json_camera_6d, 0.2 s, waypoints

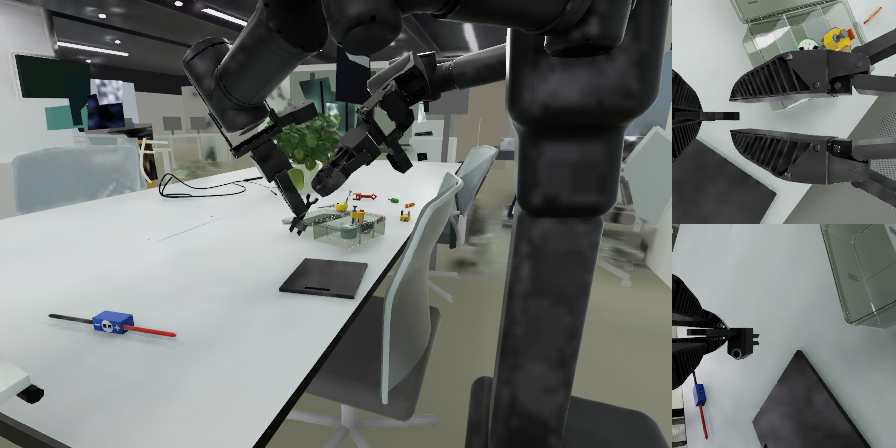R -32 -76 777, -69 73 -1, 41 37 -83, 17. L -77 -30 775, 41 75 52, 40 37 -84, 6. Camera 297, -1 -96 -28
{"right": {"position": [-0.032, -0.076, 0.777], "rotation": [0.600, 0.578, 0.553, 0.409, 0.373, -0.833], "gripper": 0.017}, "left": {"position": [-0.077, -0.030, 0.775], "rotation": [0.821, -0.550, 0.151, 0.399, 0.366, -0.841], "gripper": 0.006}}

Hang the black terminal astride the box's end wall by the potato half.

{"right": {"position": [-0.032, -0.076, 0.777], "rotation": [0.599, 0.578, 0.554, 0.410, 0.372, -0.833], "gripper": 0.017}, "left": {"position": [-0.079, -0.032, 0.775], "rotation": [0.822, -0.549, 0.155, 0.405, 0.370, -0.836], "gripper": 0.000}}
